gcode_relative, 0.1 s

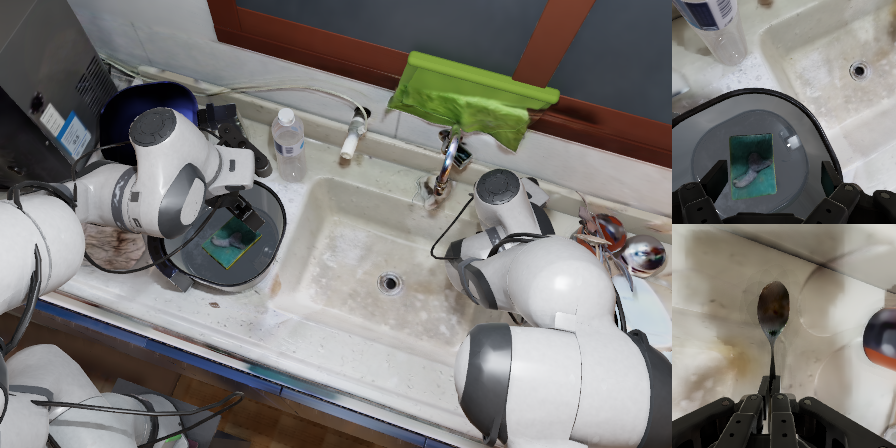R 592 -286 41, 14 -31 -94, 19 -92 33, 6. L 441 248 179, 12 -19 -97, -47 -88 12, 86. Camera 87 -59 1193, 35 12 -93, 32 -95 0

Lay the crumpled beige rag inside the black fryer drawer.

T1 G91 G1 X-8.6 Y1.0 Z10.1 A-0.2 B0.2 C0.3 S0.0
T2 G91 G1 X3.2 Y-8.6 Z0.4 A-1.6 B-1.0 C-0.7 S86.1
